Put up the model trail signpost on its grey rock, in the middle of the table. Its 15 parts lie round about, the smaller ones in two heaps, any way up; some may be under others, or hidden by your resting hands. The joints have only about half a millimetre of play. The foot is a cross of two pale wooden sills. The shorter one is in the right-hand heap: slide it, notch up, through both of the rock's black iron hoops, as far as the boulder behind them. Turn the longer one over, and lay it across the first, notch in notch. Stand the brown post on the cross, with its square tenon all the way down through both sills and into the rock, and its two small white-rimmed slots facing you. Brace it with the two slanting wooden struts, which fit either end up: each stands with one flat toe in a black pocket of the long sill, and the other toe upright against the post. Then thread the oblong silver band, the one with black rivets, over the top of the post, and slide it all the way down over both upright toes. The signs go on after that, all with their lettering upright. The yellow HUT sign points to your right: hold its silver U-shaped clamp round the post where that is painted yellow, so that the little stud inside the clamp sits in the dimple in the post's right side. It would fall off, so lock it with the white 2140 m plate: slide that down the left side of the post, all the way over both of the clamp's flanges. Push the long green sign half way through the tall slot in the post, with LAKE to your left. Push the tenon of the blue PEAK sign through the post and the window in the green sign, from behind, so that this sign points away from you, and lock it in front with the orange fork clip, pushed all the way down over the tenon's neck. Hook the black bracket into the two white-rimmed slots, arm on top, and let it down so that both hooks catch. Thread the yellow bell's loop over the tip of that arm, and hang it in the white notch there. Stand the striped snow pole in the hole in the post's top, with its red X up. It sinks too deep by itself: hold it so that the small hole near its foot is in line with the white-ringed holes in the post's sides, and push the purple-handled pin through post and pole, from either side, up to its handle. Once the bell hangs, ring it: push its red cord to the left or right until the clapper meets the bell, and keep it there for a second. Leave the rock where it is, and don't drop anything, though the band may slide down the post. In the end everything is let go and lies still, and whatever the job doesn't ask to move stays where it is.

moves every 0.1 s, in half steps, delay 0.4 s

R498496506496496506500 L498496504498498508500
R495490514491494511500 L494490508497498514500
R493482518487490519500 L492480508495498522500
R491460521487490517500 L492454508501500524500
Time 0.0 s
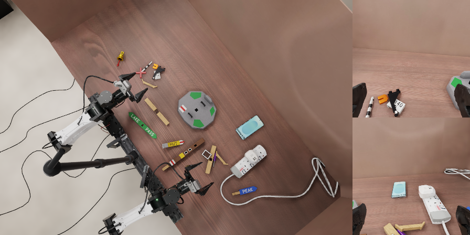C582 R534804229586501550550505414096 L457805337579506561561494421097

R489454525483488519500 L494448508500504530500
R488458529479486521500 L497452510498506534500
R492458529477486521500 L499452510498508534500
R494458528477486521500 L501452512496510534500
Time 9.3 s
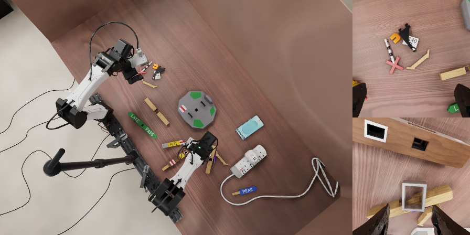C582 R535841250525597495559489580043 L453802350537591517543499410097

R500498502
hold
R502504502
R502508502502500500500
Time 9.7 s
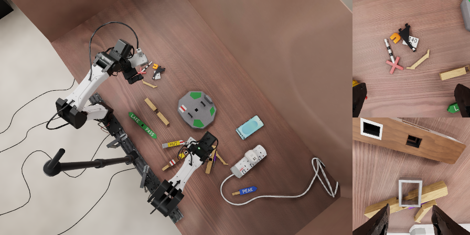C582 R535839250527596497559486580043 L453802350537591517543499410097

R502514502504498500500
R500518498
R496520494
R496520496500498502500
R496520496
R494522494
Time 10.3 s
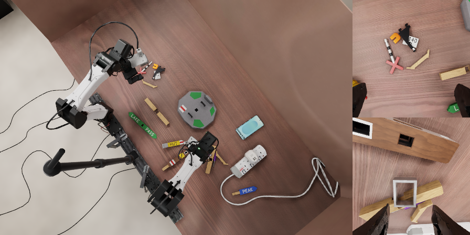C582 R537839251529596499559483579043 L453802350537591517543499410097

R496520496
R496522494
R496524494
R494526492
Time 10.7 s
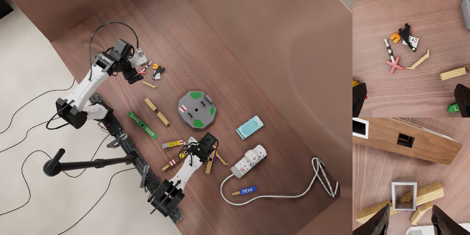C582 R537841251530596500558482579043 L453802350537591517543499410097

R494526492496500504500
R491528490494500504500
R491528490494500506500
R492526492494500506500
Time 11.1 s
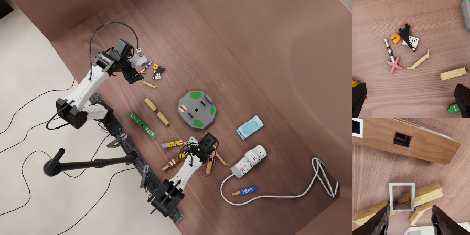C582 R538841252531595502558480579043 L453802350537591517543499410097

R492526492494500506500
R492528492494500506500
R492528492494500506500
R494530492494500506500
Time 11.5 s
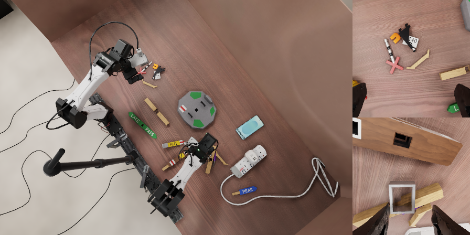C582 R538842252531595502558480579043 L453802350537591517543499410097

R494532492494500506500
R493534490494500506500
R493536490494500506500
R493536490494500506500
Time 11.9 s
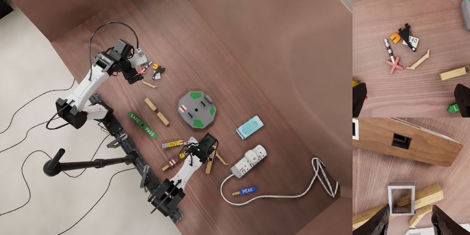C582 R538843252531595502558479579043 L453802350537591517543499410097

R491538490494500508500
R491536488492498508500
R491532490494498508500
R491530490494500506500
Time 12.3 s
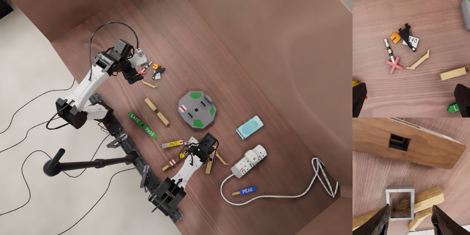C582 R539844252532595502558479579043 L453802350537591517543499410097

R491530488494500506500
R489530489492500506500
R489530489492500508500
R489528489494500508500
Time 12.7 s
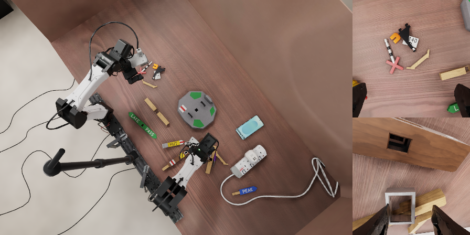C582 R539845252532595502557479579043 L453802350537591517543499410097

R489528491494500508500
R489528489492500506500
R489528489492500506500
R489528489492500506500
R489528489494500508500
R489528489494500508500
R489528489492500508500
R496514494496500504500
R502498500500500500500
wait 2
R503470518506498496500
R504440534514496491500
R497444526510496493500
R495454516506498498500
R486476507500498502500
R486484505498498504500
R488484507498498502500
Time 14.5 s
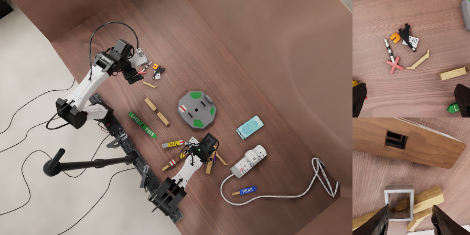C582 R540843252533594504557477579043 L453802350537591517543499410097

R490484509500500502500
R490484509500500502500
R491484511500500502500
R495482514
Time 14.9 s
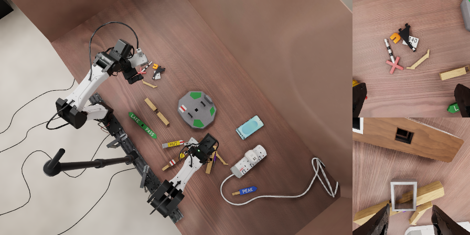C582 R538841251531595501557480579043 L453802350537591517543499410097

R499482518
R499484518
R499484518
R499484518
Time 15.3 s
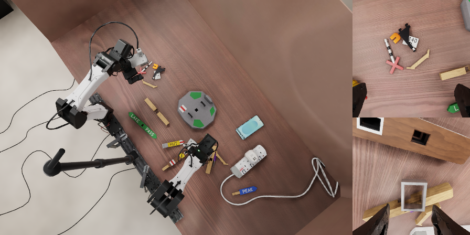C582 R536842249528596498558485580043 L453802350537591517543499410097

R499484518
R499486516
R500492508
R500494504
R500496502
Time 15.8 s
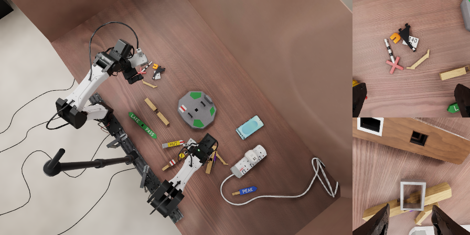C582 R536841249528596499558484580043 L453802350537591517543499410097

R500496502
hold
hold
hold
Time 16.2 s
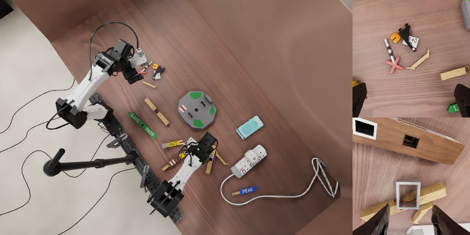C582 R536840251529596499558483580043 L453802350537591517543499410097

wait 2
R504496496504500506500
R509492489507502512500
R508484492511498519500
R508482492515496523500
R502492498515492523500
R498506500513490523500
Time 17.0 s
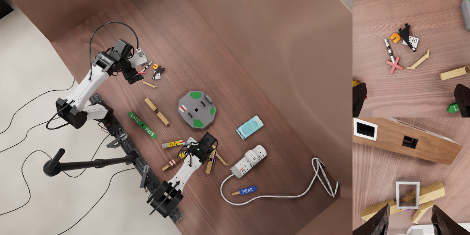C582 R536839251528596500558483579043 L453802350537591517543499410097

R496512504513488519500
R498514506515488515500
R498516504511490511500
R498516500507492510500
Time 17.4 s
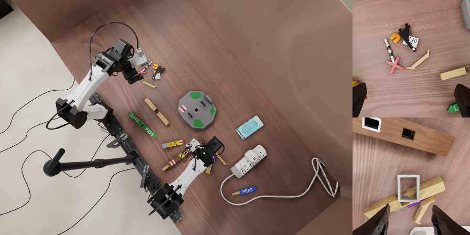C582 R537836249518598506561484578043 L453802350537591517543499410097

R500516498502494506500
R502516496500496504500
R502516494
R502516494
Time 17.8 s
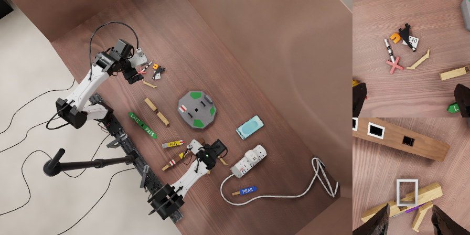C582 R536836250511598513559483579043 L453802350537591517543499410097

R500516492
R498516492
R496514492
R496510494
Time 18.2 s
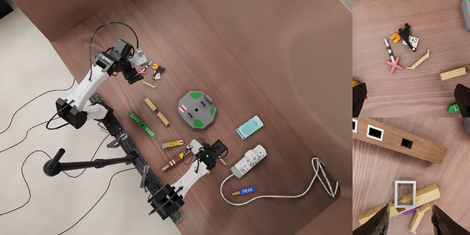C582 R537836251511598515558481579043 L453802350537591517543499410097

R496508494
R496506496
R498502498
hold
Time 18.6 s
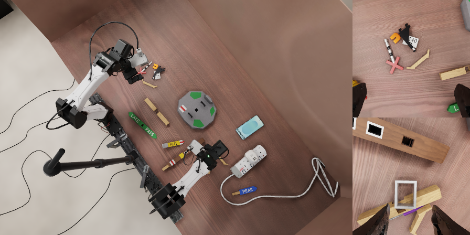C582 R537837251510598515557482580043 L453802350537591517543499410097

hold
hold
R500504500
R502510502
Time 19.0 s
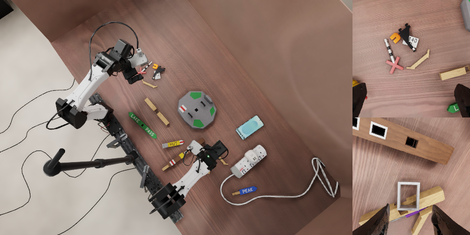C582 R536838250509599514557483580043 L453802350537591517543499410097

R502514502502500500500
R502516500
R500514500
R500514500
R500514500
R498512500
R498512500
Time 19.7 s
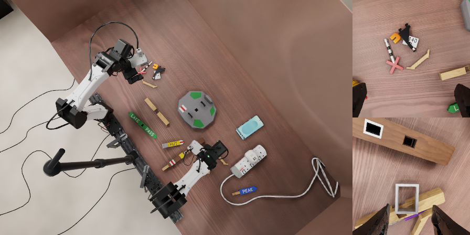C582 R537840250510598515558482580043 L453802350537591517543499410097

R500510500
R498510500
R498508500
R498508500
